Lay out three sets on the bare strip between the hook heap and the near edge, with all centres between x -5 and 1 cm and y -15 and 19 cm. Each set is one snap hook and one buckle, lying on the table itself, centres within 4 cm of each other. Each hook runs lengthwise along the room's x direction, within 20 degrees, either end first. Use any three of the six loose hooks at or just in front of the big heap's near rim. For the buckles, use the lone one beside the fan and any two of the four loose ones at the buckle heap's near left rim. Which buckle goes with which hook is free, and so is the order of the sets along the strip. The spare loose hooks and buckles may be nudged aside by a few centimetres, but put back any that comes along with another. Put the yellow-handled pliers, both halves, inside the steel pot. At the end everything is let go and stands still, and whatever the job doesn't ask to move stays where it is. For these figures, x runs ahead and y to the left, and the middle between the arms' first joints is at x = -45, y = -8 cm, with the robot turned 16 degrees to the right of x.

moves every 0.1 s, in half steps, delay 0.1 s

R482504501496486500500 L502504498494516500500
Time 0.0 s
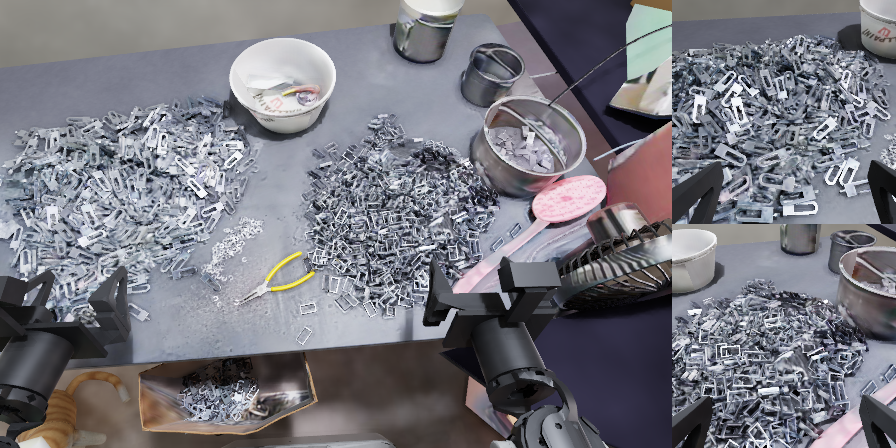C564 R550605291495538593600502505089e555594133 L430609285496537593600498505089e441594127

R462510502490470499500 L508508496488530499500
R456512501486462497500 L502510496486536503492
R462510506488462495500 L494506498488536507492
R462510506490462493500 L504506498486538505491
R458512504488462493500 L502508496486538507500
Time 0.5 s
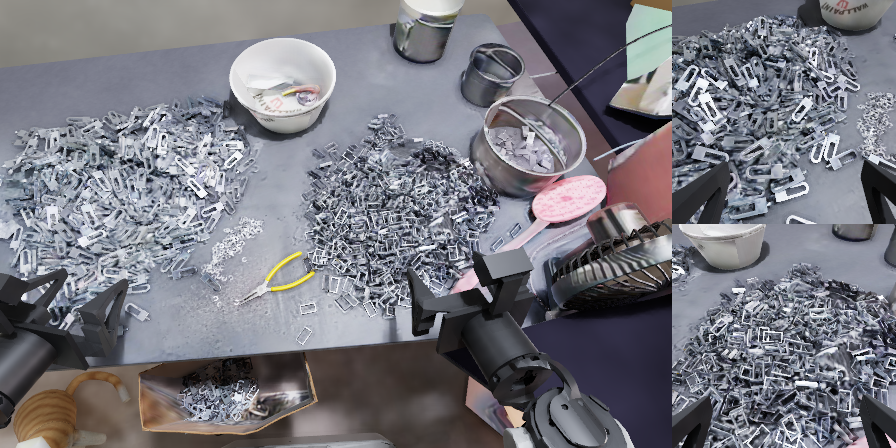C564 R540608290470546584594503533089e568594138 L433611283522547585597498476080e424593129

R460512504488462493495 L502508498488538507493
R462510506490462493495 L500510498487538509500
R464510506490462491495 L500510498487536509493
R464512506489462489500 L500508498487536511500
R464508506491462489500 L504508496489538511493
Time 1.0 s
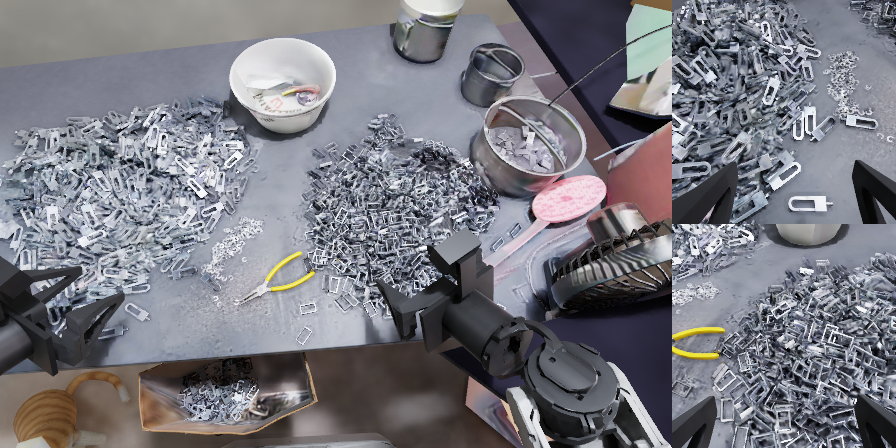C564 R528611290447555564579503562082e586594152 L434614282544558569584500446068e399588137

R465508508493464490500 L500508496489538511500
R467508508493464490500 L496508498491536514494
R467510508493464488500e569478592 L496506500493536514500
R469508510495464486495e562474598 L500506500493538514493
R471506512495464486495 L496508502493538516495
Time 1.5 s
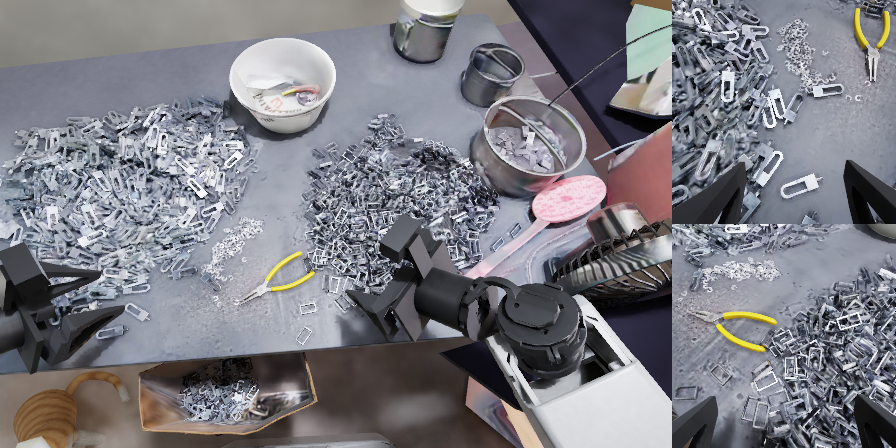C564 R517614290434563540554504584080e601591171 L436617279558567546562501421058e378580149

R471506514497464486495 L494506504495536516493
R471508514497464486500 L494502504497536516500
R471506514499464486500 L496502502499536516493
R471504516501464486500 L496504502499536516500
R469504516501464486500 L496502504501536514494
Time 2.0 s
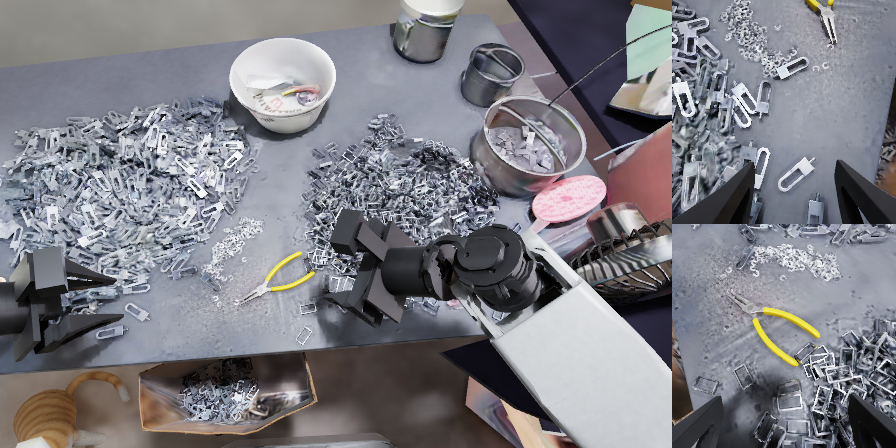C564 R506617289432571515525504597075e607586193 L437619278561576524532504405047e366572163

R467504516501464486500 L496502506501536514500
R467504518503464486495 L496502506501536516493
R465502518503462486495 L496502506503536516495
R463502520503462486500 L498500508505534514493
R461502520505462488500 L498502506505534512500
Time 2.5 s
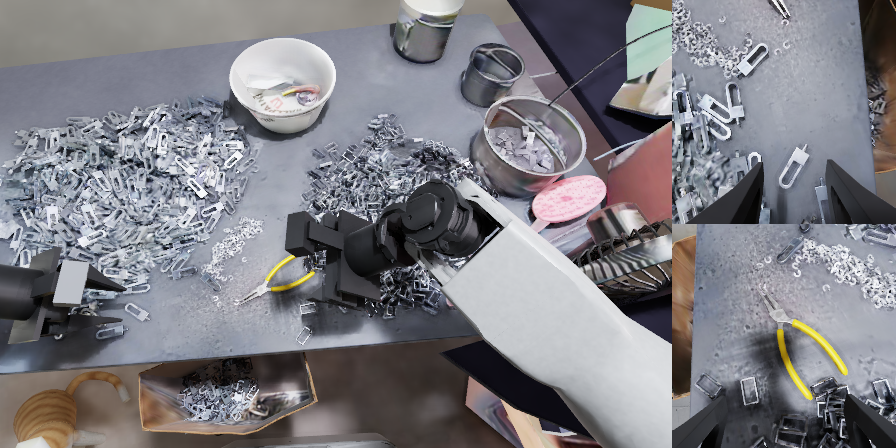C564 R498621289439579493494503600070e604582213 L437622277555583505499507400037e361568176

R457500518507462488500 L500504502505536512494
R457502514505464488500 L500504502505536512500
R459502514505466488495 L500502504507534512493
R461502514507468490495 L502500506507530510495
R471498512506478494500 L504500504506520506500
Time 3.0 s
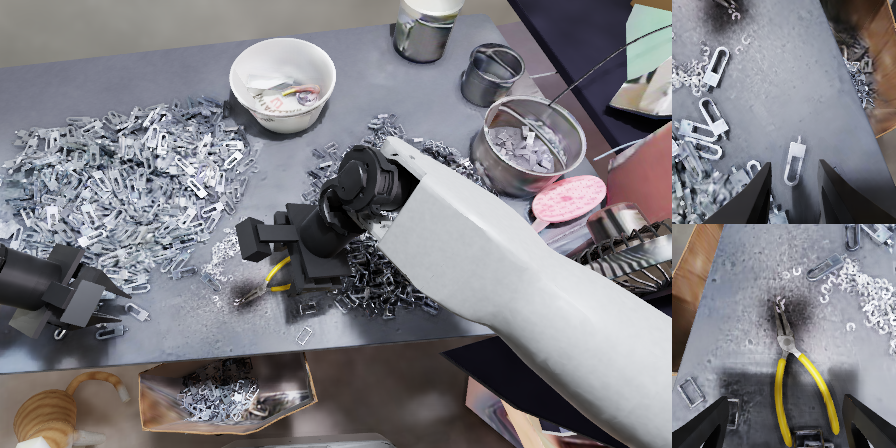C564 R488623291452585479463502593065e596579229 L436624276546589494467510406026e361567184

R487506509502484498500 L502508502502516502500
R500516504500484500500 L502516500500516500500
R506524502500486498500 L504522498500516500500
R504520500500488498500 L506514502500512500500
R504516498500492498500 L506512502
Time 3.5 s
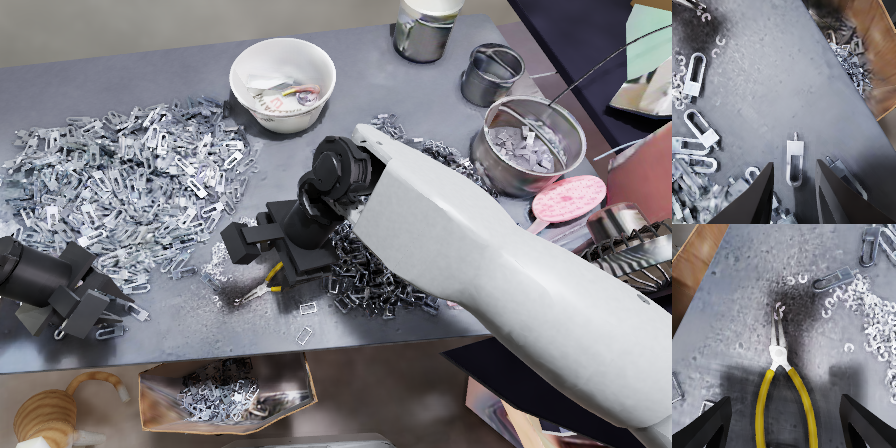C564 R487626291455585473451501587065e592578234 L436627276543590488454510412026e362567187

R500512502 L506512504
R502510502 L506510500
R502510502 L506510498
R502510500 L504508500
R502508500 L504506500
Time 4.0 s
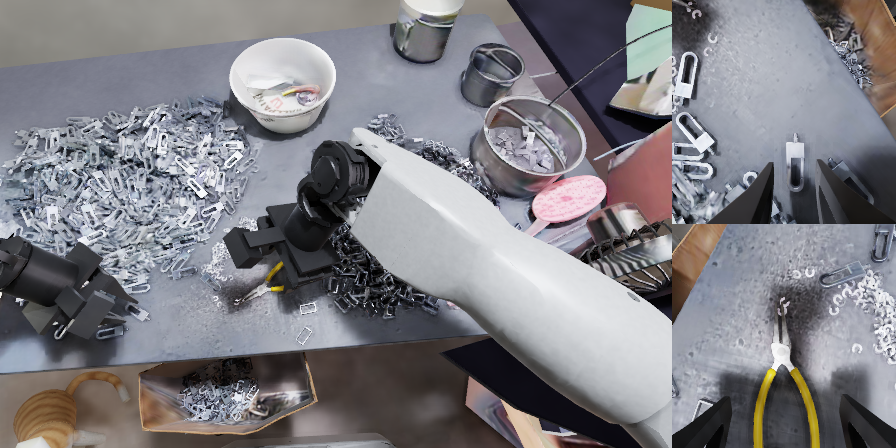C564 R486628292456585473449501586065e592578234 L436629276542590488453510412026e363568187

R500506498 L506504498
R500504498 L506502498
L506500498
L504500500
hold
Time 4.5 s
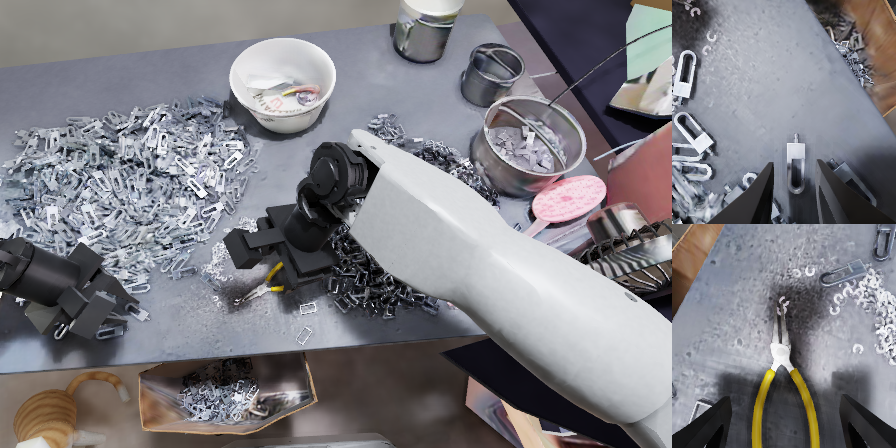C564 R486628292456586473449501586065e591578234 L436629276543590488453510412026e364568188

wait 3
R500512498 L502508498
R500526496500496500500 L504516498
R500530496 L504522498
R498528496 L502524498
R498520498 L500522498
R498516498 L498520498
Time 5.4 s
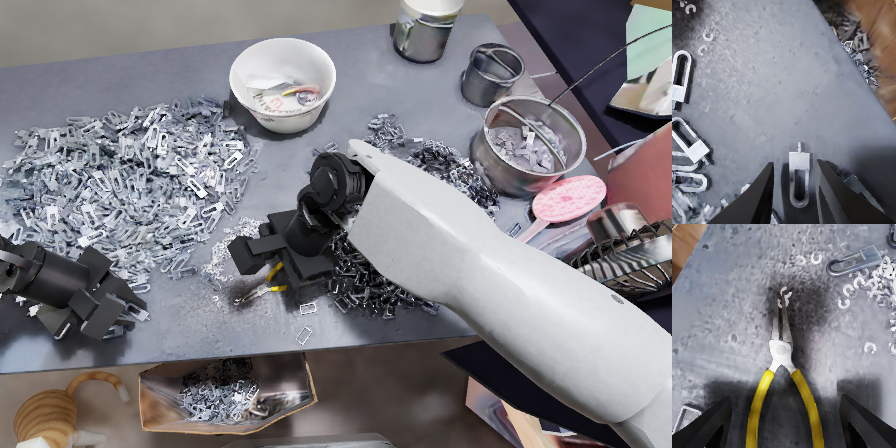C564 R486634292457586473448501585065e590579234 L437633276543590488454511412026e365570188

R498512498 L498514500
R498510498 L498510500
R498506496498500500495 L498506500500500500495
R500504496498500500495 L498504498500500500495
R500502498500500500492 L498502498500500500492
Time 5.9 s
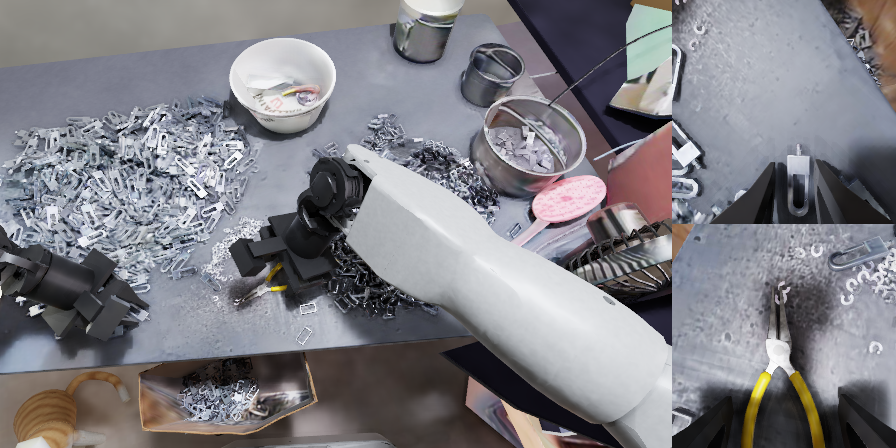C564 R486635292457586472448501585060e589579233 L437635277543589488454511412021e365570187

R500500498500500500492 L498502498500500500492
R500500496500500500492 L498500500500500500492
R500500496500500500492 L498500500500500500494
R500502498498500500492 L498500500500500500495
R500502500500500500492 L498500500500500500495
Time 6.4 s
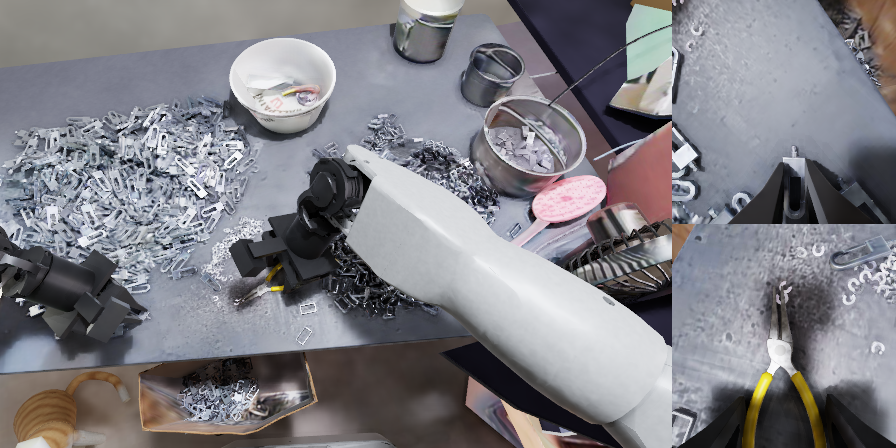C564 R486636291457586472448502585044e589580233 L437635276543589488454511412013e365570187

R500500500500500500492 L500500500500500500495
R500500500500500500492 L500502500500500500506
R500500500500502500495
R500500500500500500495
R500488500500500500506 L498486500
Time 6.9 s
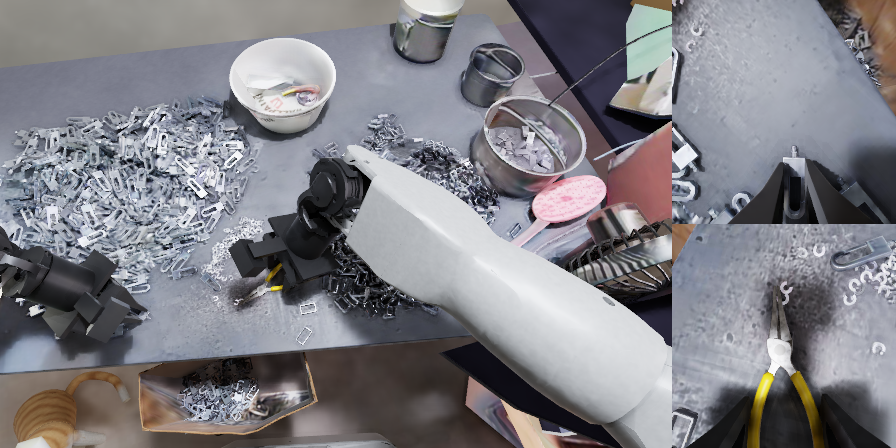C564 R486635291457586472448502585042e590579233 L437635276543589488454511412013e365570187

R500472500 L498472500
R500450500 L500452498
R500434500 L500434502
R504452506 L498454502
R503472512 L498480502
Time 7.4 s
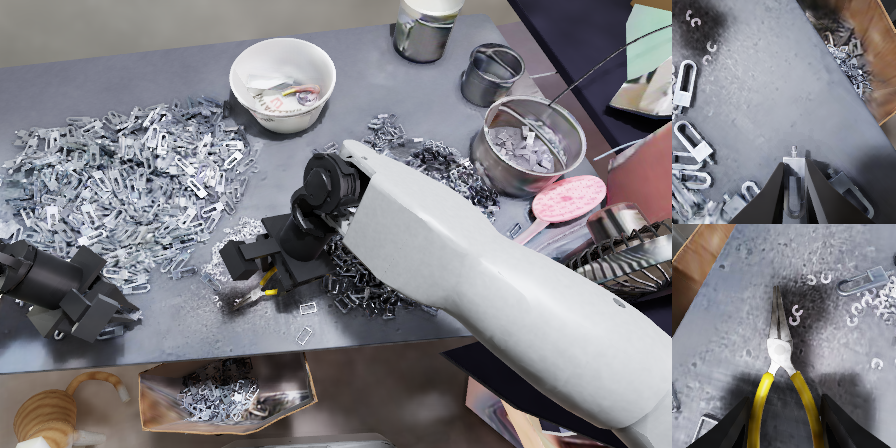C564 R485628289457586471447502585042e590579234 L437627276543589488453511412013e363568187

R502490506 L500496500
R502494502
R502496502
R502496502
hold
hold
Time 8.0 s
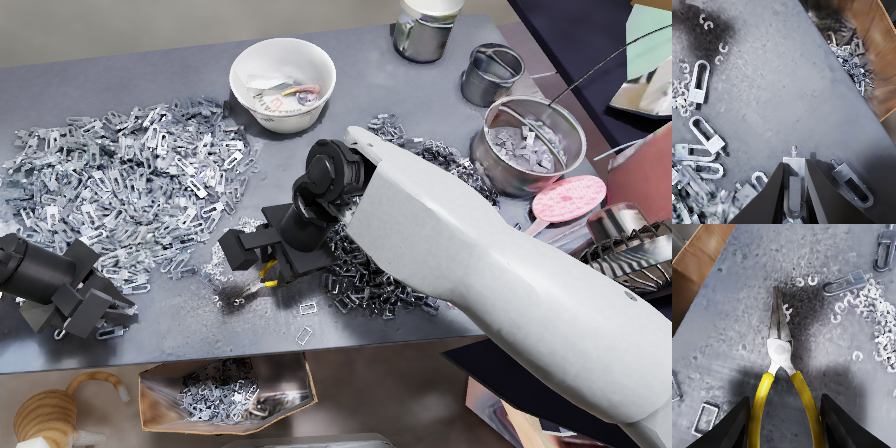C564 R486626291457586472448501585042e592577235 L437626276543589489454511412013e363568188

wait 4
R520482509496502496500 L508500498502504500500
R541466520491506489500 L514502497504508500500
R554454533489508487500 L516502499504510500500
R557446545493508488500 L518498501504510498500
R556448541491508487500e532444542 L518496505504508498500
R537468524494506492500e530450534 L514498503504506500500
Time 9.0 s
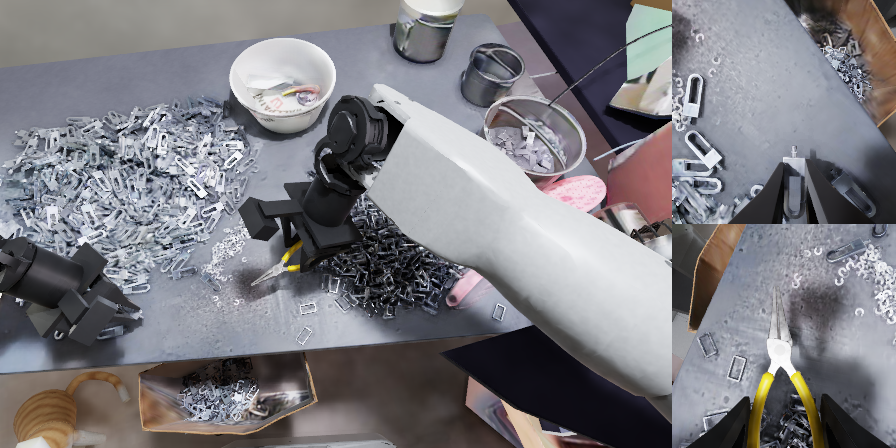C564 R496617296463586465453515587042e595571240 L439627275543590487449512415013e363568188

R544466531494506492500 L514498501504506500500
R552462533491506489500 L516498501504508498500
R560460536489508487500 L518498501504508498500
R542470530494506492500e528446530 L514498503504506498500
R542472528494506494500e532438530 L514498503504506498500
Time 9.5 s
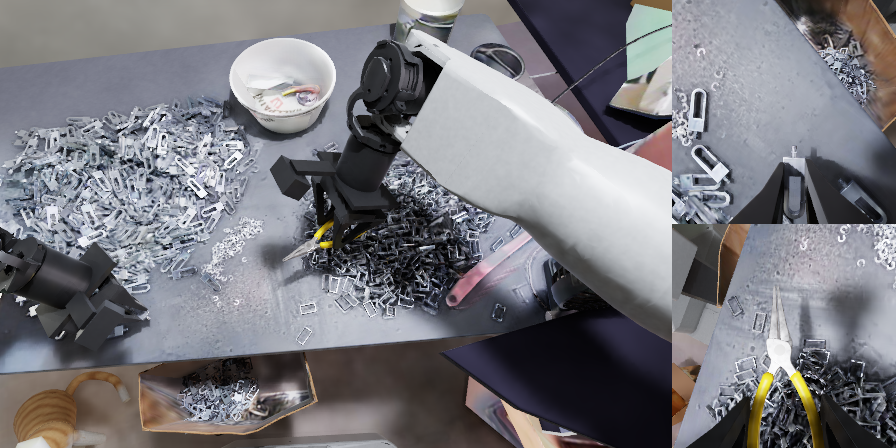C564 R507609302468586460458526587042e601561246 L442627275542590487445514418013e364569189

R556468537495508490500 L516500503504508498500
R567460546493512488500 L520500501504508498500
R548472535496508492500 L516498503504506498500
R544478531496506492500e523446521 L514498503504506500500
R552482529493508490500e523438525 L516498503504508500500
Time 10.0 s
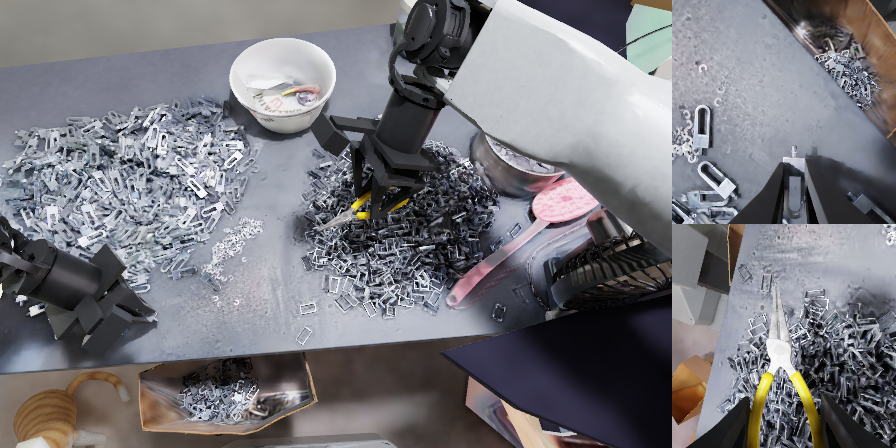C564 R519603308472585456466534588042e606550251 L444627275542590487441516421013e365570190

R568472542493510488500e525432525 L520498501506510498500
R557468545498510492500 L518496503504506498500e502498508
R557468545500510492500 L514498501504506498500
R556480533496508492500e515456513 L514498505504506498500
R562488534495510490500e515450515 L514498503504508498500
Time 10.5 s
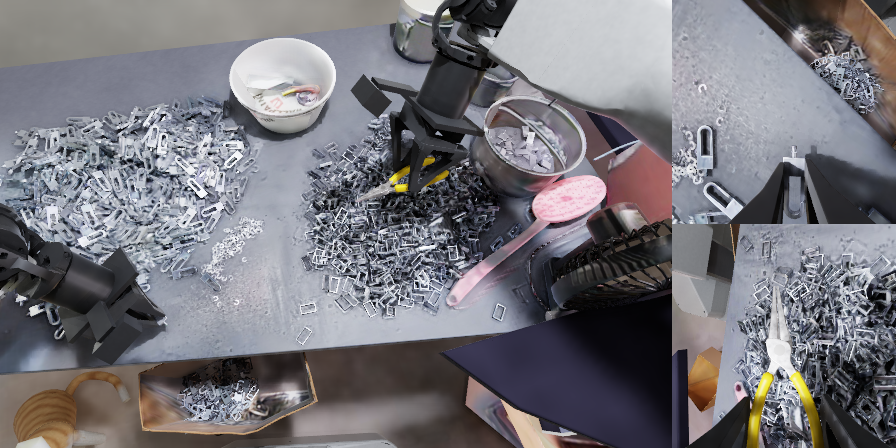C564 R532599315476585453475541588042e610540255 L448628273542590485436517425013e366570191

R546488529498508492500 L512496505504506498500
R554476539504510494500 L514496505506506498500
R560478540506510492500 L516500501504508498500
R568490536505510490500e520454503 L520500501504508498500
R553494527502508492500e516452507 L518498503504506498500
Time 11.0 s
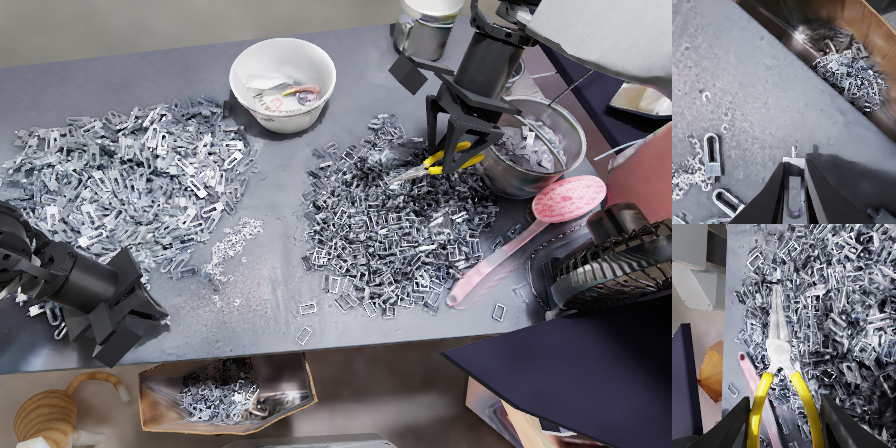C564 R545597322478587455485543589042e613532256 L449628274541590485433520429013e367571192

R554486533508510492500 L516498505504506498500
R558480541514510493500 L516498503504508498500
R570484544516512493500 L520498503504508498500
R557496527510510493500e518472493 L516498503504506498500
R557502525512510493500e523472489 L516498503504506496500
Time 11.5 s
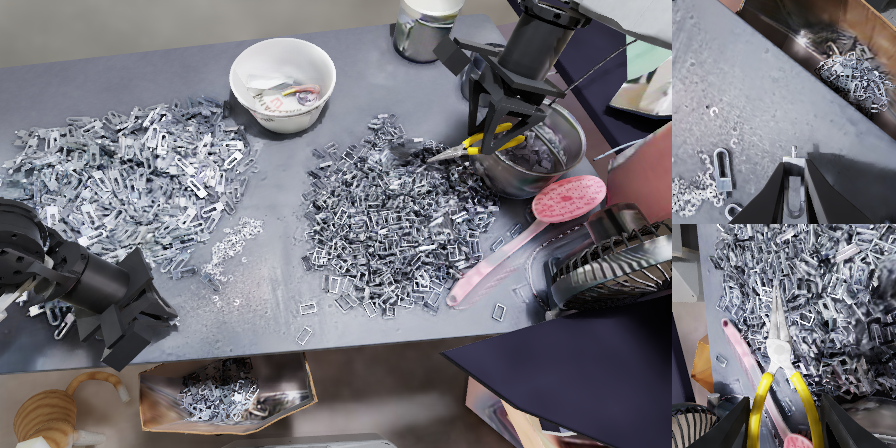C564 R559595330480591464496536593042e618525255 L452628274541590485429522433013e368572193

R560492534519510491500 L516498501504508496500
R566488540523512491500 L518500501504510498500
R549492525514508493500 L516498503504506498500
R553500523515508491500 L518498505504506498500
R559508527521508489500 L516498503504508498500
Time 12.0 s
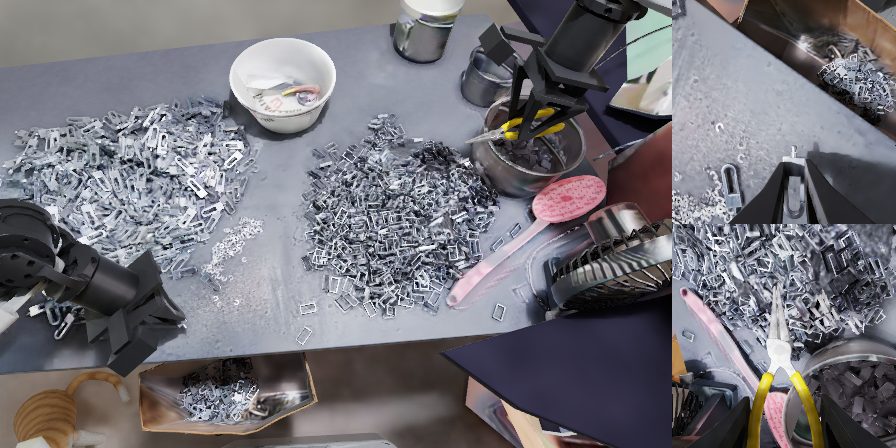C564 R572595336484596478506523597042e624521251 L454628273541590485426523437013e369573194

R560508532525508489500 L520498503506508496500
R565516528523510487500 L520498501506510496500
R570528530525512485500 L520500499504510496500
R555532521521510487500 L522500501504508496500
R537552510517506491500 L522498503504508496500
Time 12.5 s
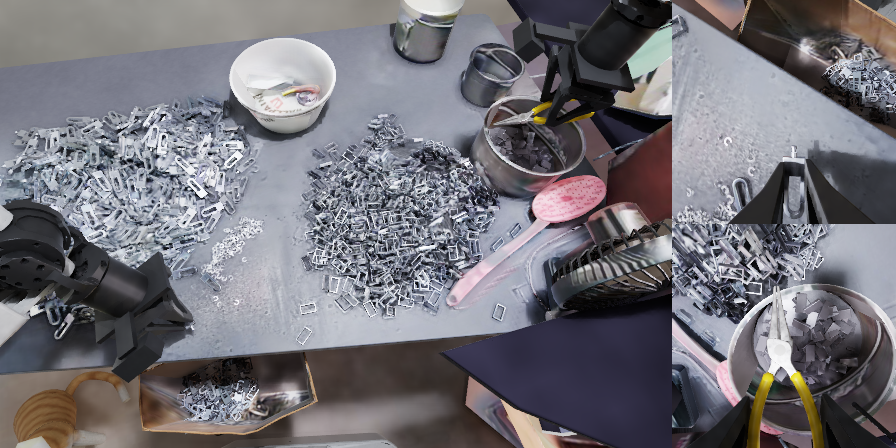C564 R586598346493600501516500599042e628522246 L458629272542589484422527443013e370574194

R525568509515506491500 L522498503504510496500
R516562507511504491500 L520498503504510498500
R506566498506502492500 L520498503504508498500
R500564504508502494500e490540495 L518498503504508496500
R494560504508502494500e488540495 L516500503504508496500
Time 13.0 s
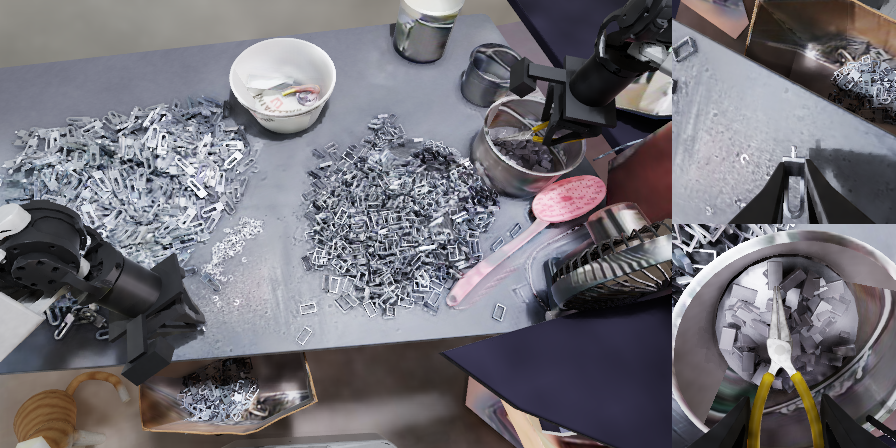C564 R591611348499599512519488597042e628526244 L462628272543589483419530450013e372575196

R494544498 L512500503504506498500
R496542492 L508508504502508500500
R500534500 L506516504502510500500
R500532502 L506518506502510498500
R494526504 L506514504502508498500
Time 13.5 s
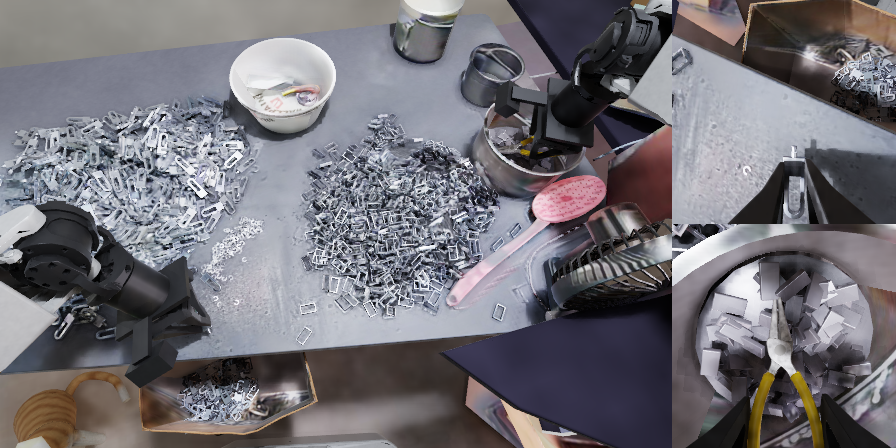C564 R591620348501599513521487597042e626531244 L463631272542589481415530456013e373576197

R494518502 L504508504
R494516502 L504506504
R494518500 L506506504
R496520502 L506510504
R494518500 L506508502
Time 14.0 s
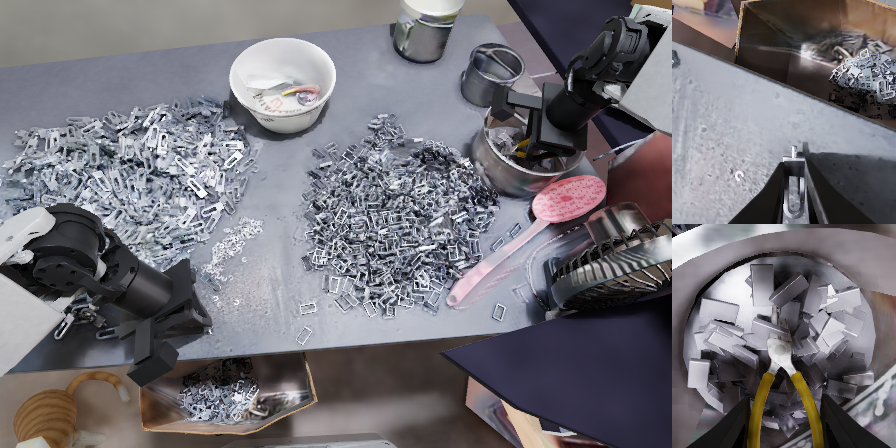C564 R591623348502599514520486597042e625533244 L462633272541589481415530457013e374576197

R494516500 L506506502
R494516500 L504504502
R496512500500498500514 L504504502500502500514
R496510500500498500513 L506502502500502500509
R496506500500498500509 L506500502500500498505
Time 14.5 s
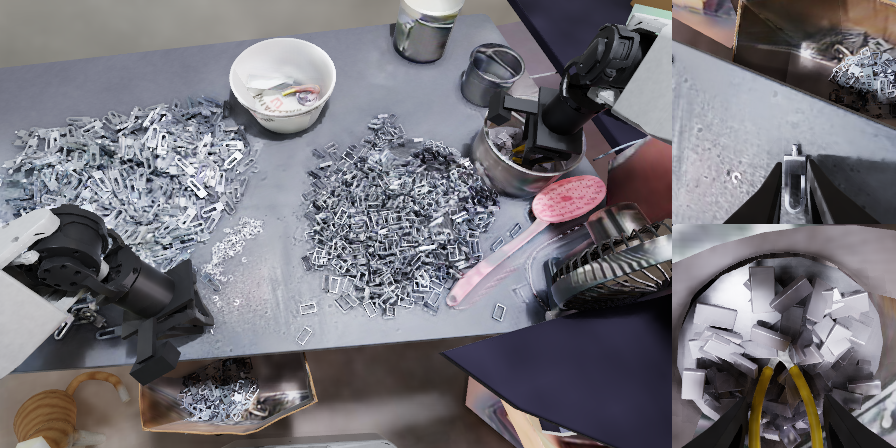C564 R591624348501599514520486597053e624534245 L463635272541589480415530458022e374576197

R496506500 L506498502
R494506500 L504500502
R494506500 L504500502
R496506500
R498504500
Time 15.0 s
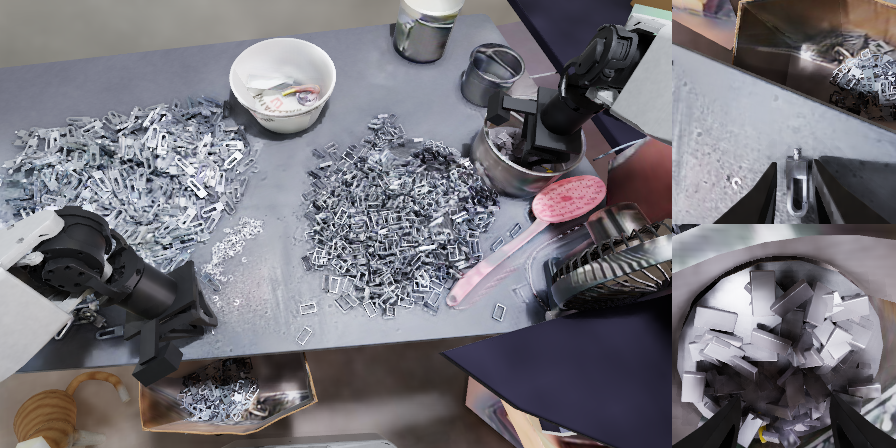C564 R590625348501599514520486597053e624534245 L463635272542589480415530458022e375577197

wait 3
R500490498 L500490500
R500480498 L500480500
R502452496 L498464498500508500500
R504428494 L498448502502516500500
R510412501 L524460507504514500500
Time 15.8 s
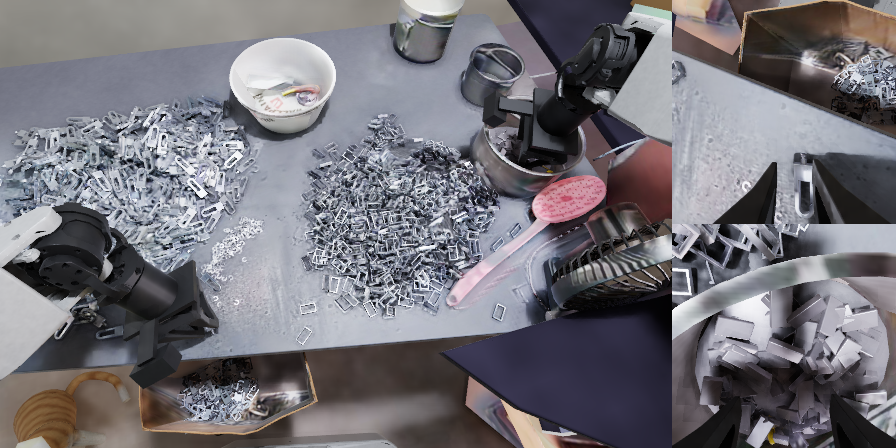C564 R588620346500599512518488598053e626532244 L464630271541588477413531462022e376577199

R514412503 L553478511504508500500
R510420499 L578490506502508498500
R506434496 L590494499500510496500e546518543
R506444498 L584494503500508496500e542512544
R508450498 L571490514502506498500
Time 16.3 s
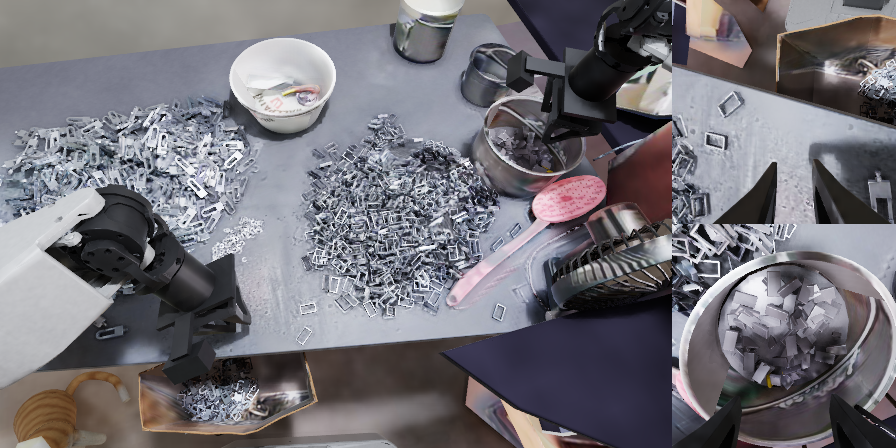C564 R589604346501599513519487597053e630525242 L481627270540588474410533470022e384579207

R506468498 L569484522504506498495
R506482500e504502492 L577486512504508498495
R506494500e502506494 L582490505502508496500
R504502496 L582492505502508496500e548504545
R504508492 L576494506500508498500e545498549
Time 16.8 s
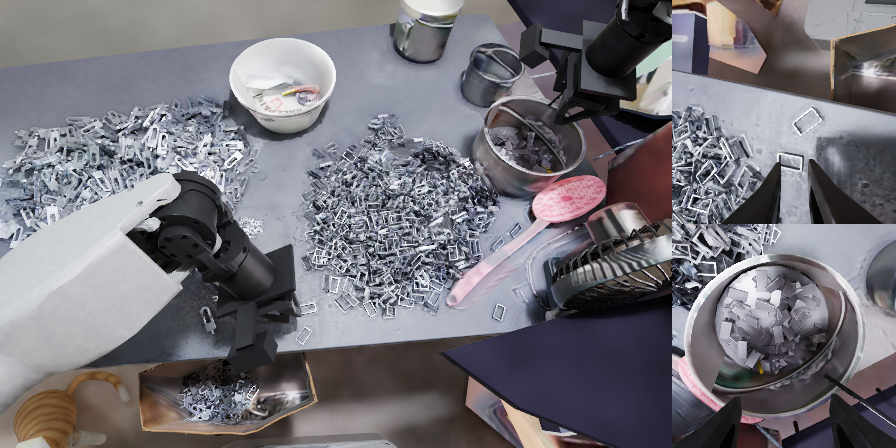C564 R589598348500599515519485597053e631524242 L499625274542587474410536476017e395582216

R504504494 L573490512502508500500
R502498498 L575482518504506498500
L580486511502508496500
L580492503500508496500
L578496502500508498500e554494541
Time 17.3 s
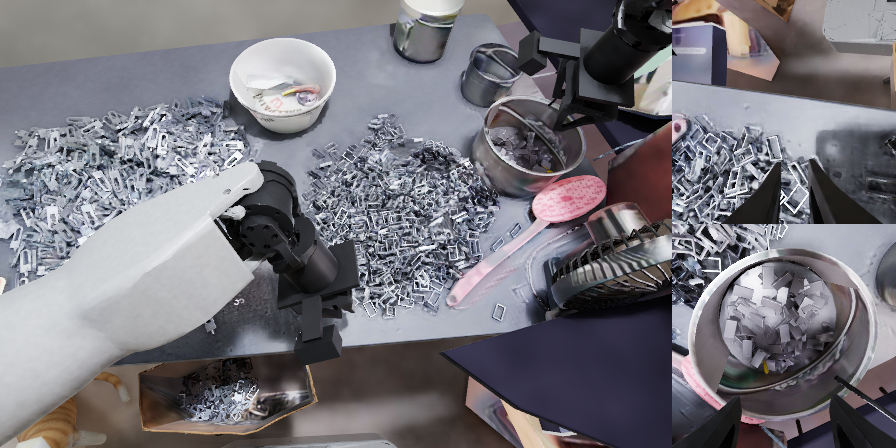C564 R589599347501599514519486597053e631524241 L517622276542586473410538482017e408583226

L578494504502508498500e553490545
L577488512504508498500
L579482517502506496495
L580488511502508496495
L580492505502510496500
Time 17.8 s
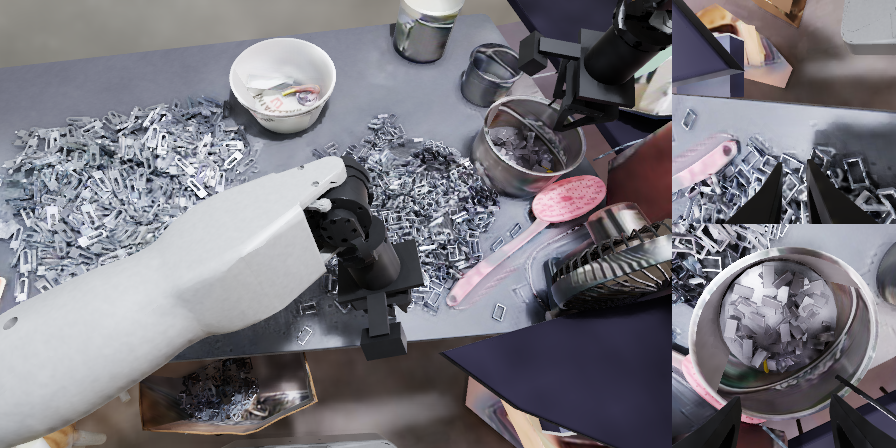C564 R589599347501599514519486597053e631524241 L535622278542586470409540488012e422582233

L580494503502510496500
L580494503500510498500e566486532
L580494505500510498500e568482532
L578490510502512496500
L574490506502510494500
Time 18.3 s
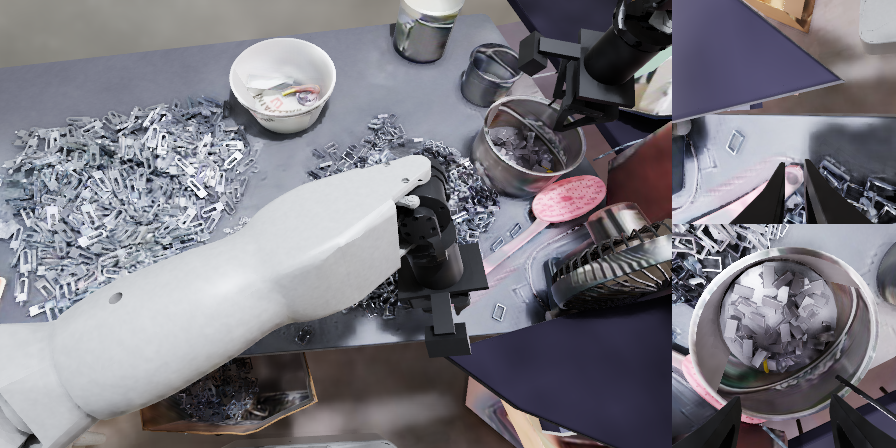C564 R589599347501599514519486597053e631524241 L553622277541585467409542497012e438580239

L560494503500508496500
L548498501500506498500
L530500502
L518508503e513484517
L510516505e505484516
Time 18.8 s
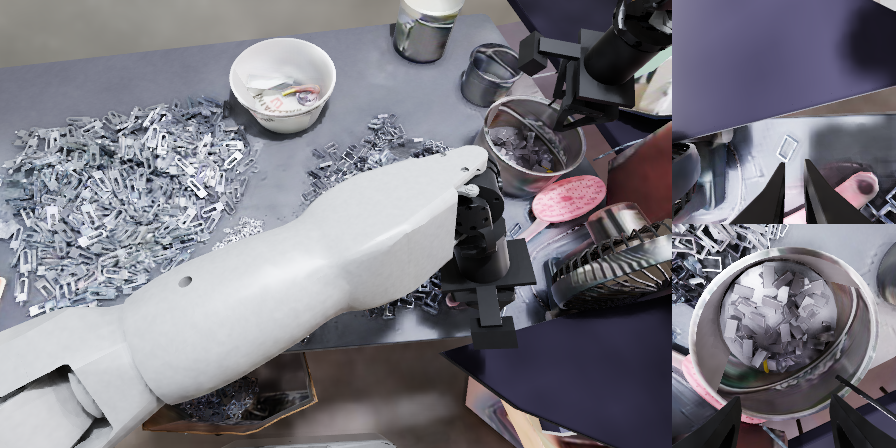C564 R589599347501599514519486597053e631524241 L565621277542584465411545501012e448578241

L503520510
L501512510
L506512504
L508512500
L508510502e503488512
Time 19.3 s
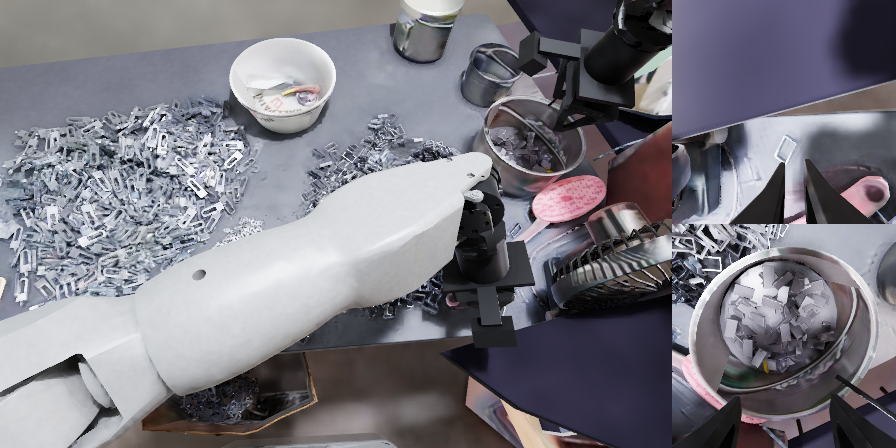C564 R589599347501599514519486597053e631524241 L565625279541584465410544501012e449576243

L504510502e501486516
L500508504
L499500510
L500498506
hold
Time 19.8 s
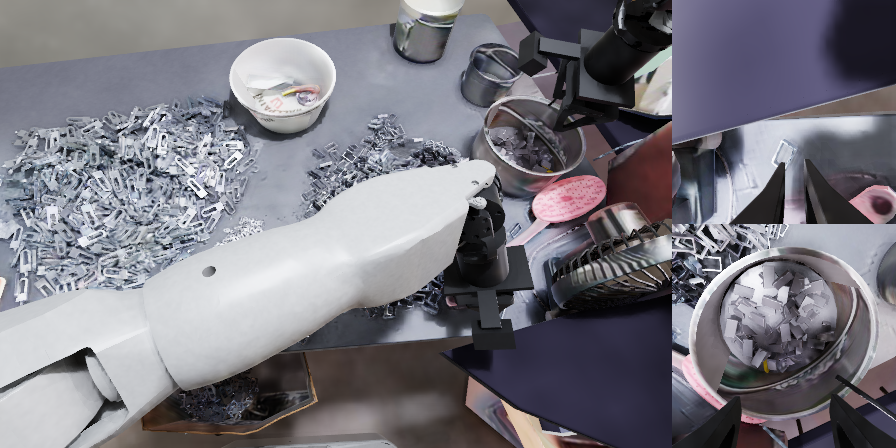C564 R589599347501599514519486597053e631524241 L566628278540585465410544501012e450575244

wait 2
L506506500
L510512501
L514522501
L514528503
L512528503e515488511
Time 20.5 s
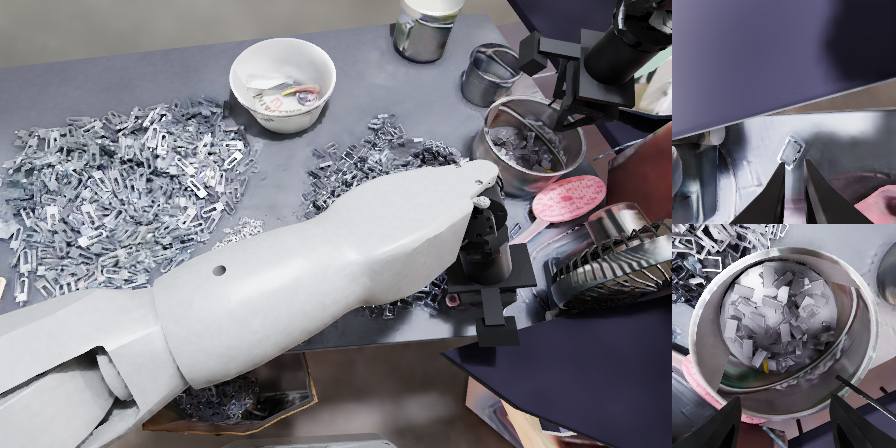C564 R589599347501599514519486597053e631524241 L569630280542584466411545500012e452575245

L510526499e511486513
L504518502
L503506510
L504504508
L506506502
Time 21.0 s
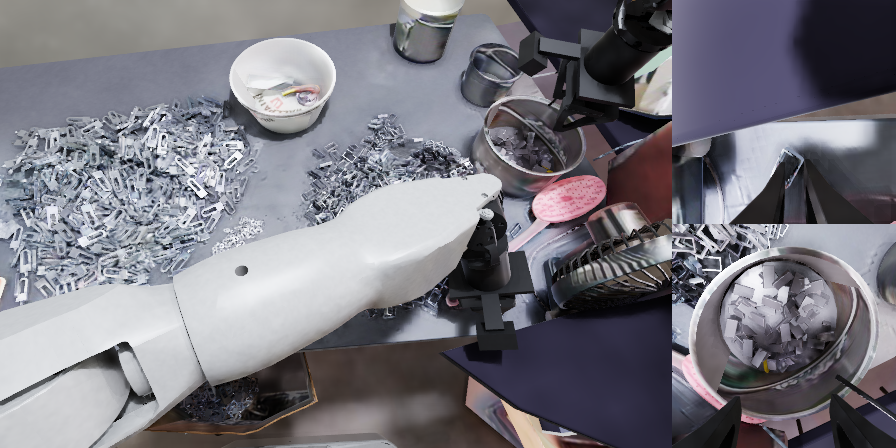C564 R589599347501599514519486597053e631524241 L570635279541584465410544501012e454573246

L506508500e505486512
L506508498e505484514
L500504504502502502495
L500502504500500502495
L500502500500500500495
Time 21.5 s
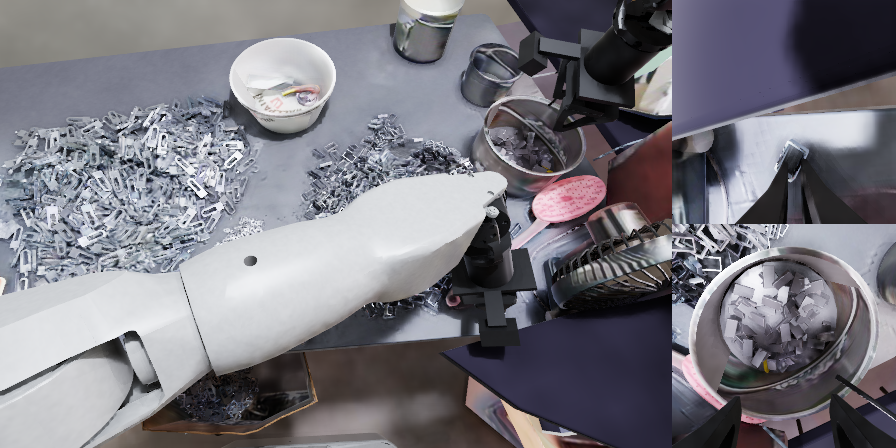C564 R589599347501599514519486597053e631524241 L571635280541585466410544502003e455571248

hold
L498504498
L496504498
L496502500
L490490497
L486476495
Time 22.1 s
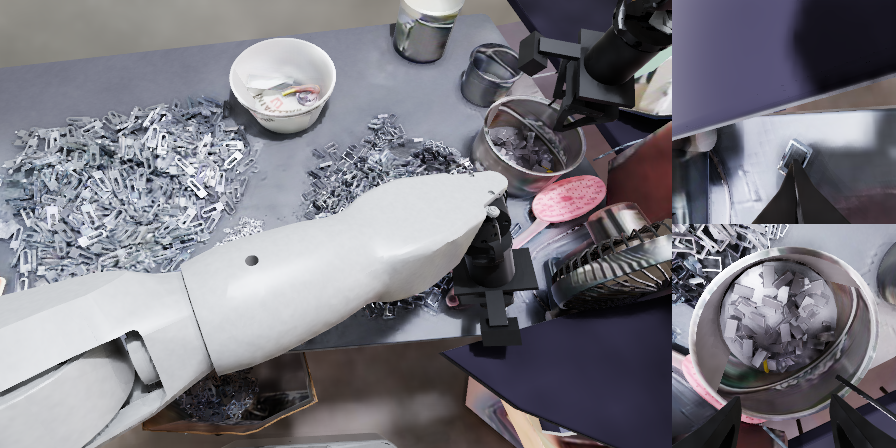C564 R589599347501599514519486597053e631524241 L571635280541585466410544502000e454571248

L478458495
L470448496
L478462503
L487484509
L496500506
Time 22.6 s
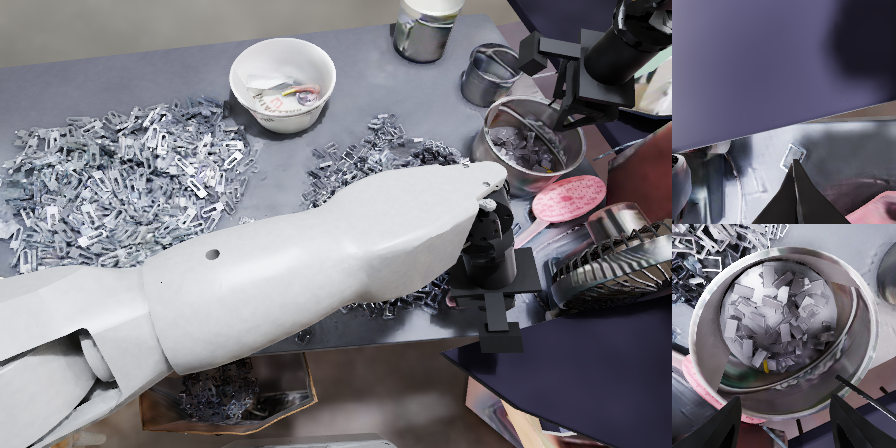C564 R589599347501599514519486597053e631524241 L567626279541584466410545502000e449571249

hold
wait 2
L502504502500500500514
L504508504500500500514
L506512504500500500511
L510510501
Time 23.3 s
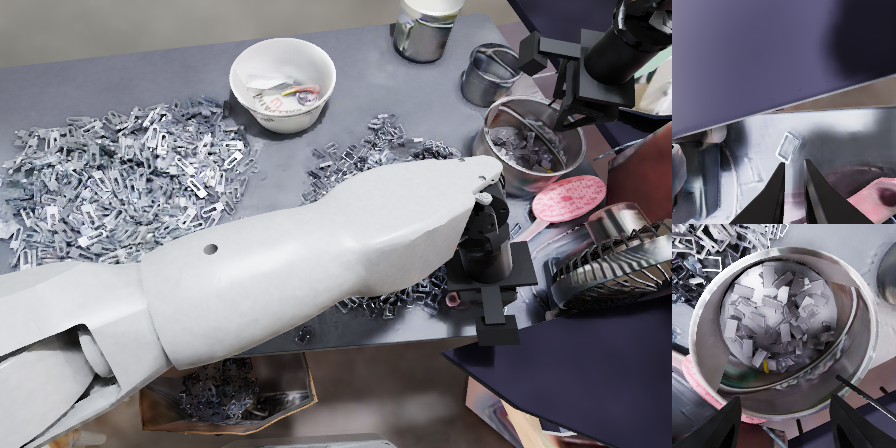C564 R589599347501599514519486597053e631524241 L567628280541585466410544501013e449570249

L510506499
L508504498e506490508
L504502500e503490510
hold
L502492508
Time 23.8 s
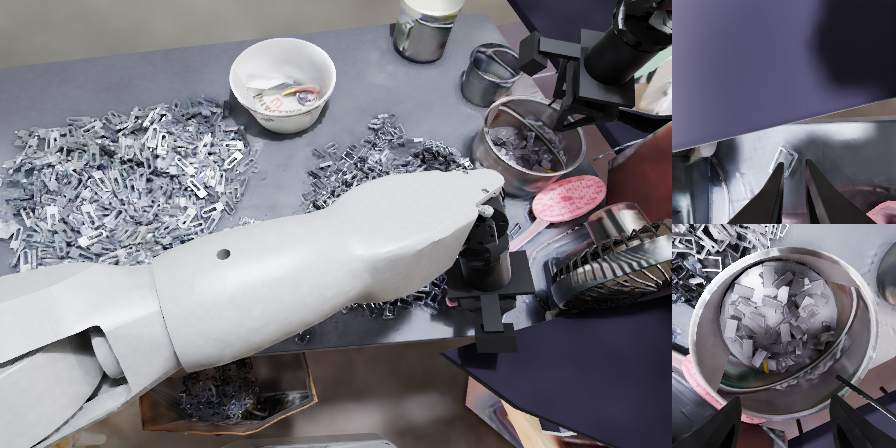C564 R589599347501599514519486597053e631524241 L568631278540585465410543502013e450570250

L504492506
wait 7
L500502498
L500502496
L504512496
L508518498
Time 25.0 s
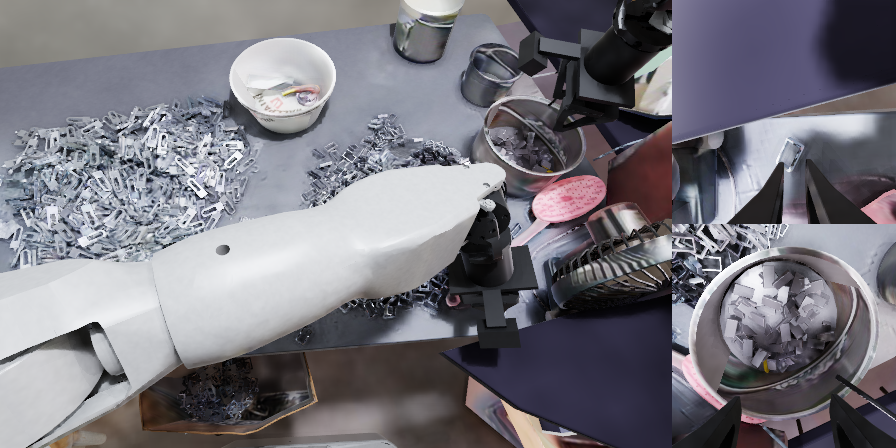C564 R589599347501599514519486597053e631524241 L569630279541584466410544501013e450570250

L506516500
L506516498
L506516498e510492507
L504514498e506490508
L500510500
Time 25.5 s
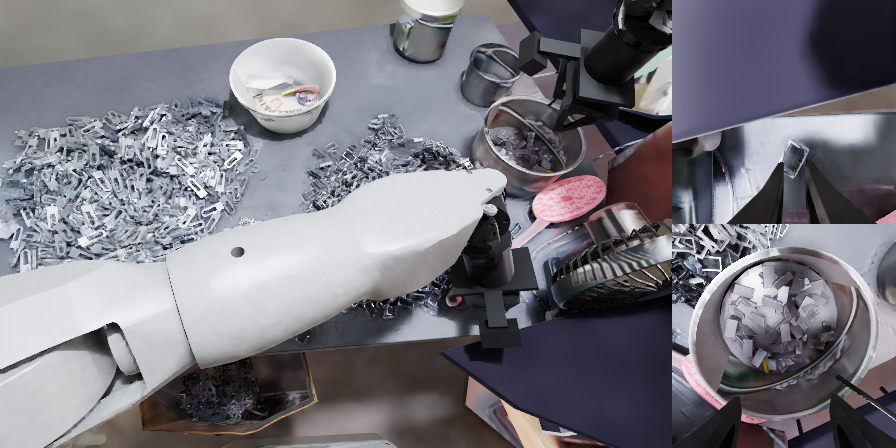C564 R589599347501599514519486597053e631524241 L570635278540585465410544502013e452569250

L504502506
L504504506
L502508502
L502510498
L500510498
